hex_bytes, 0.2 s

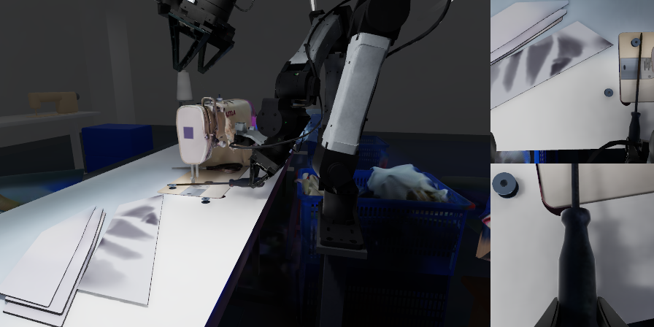R 24 215 668, -46 85 24, 40 -4 91, 23. L -96 -40 560, -44 89 11, 26 1 97, 98. Camera 265, 0 25 97, 100 0 0

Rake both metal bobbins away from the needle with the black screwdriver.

7E296F7F68AE7E067AFFF800800800800800800000
